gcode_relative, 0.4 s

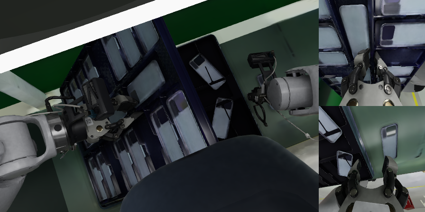R 283 -350 80, 20 -6 -98, -24 -97 1, 65. L 319 23 374, 0 -94 -35, -100 -1 1, 10. Camera 193 19 1003, 18 -7 -98, -37 -93 0

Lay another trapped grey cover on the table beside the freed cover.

T1 G91 G1 X-5.9 Y44.5 Z2.0 A-0.2 B-0.2 C-7.6 S68.3
T2 G91 G1 X0.0 Y0.0 Z0.0 A0.0 B0.0 C0.0 S0.0
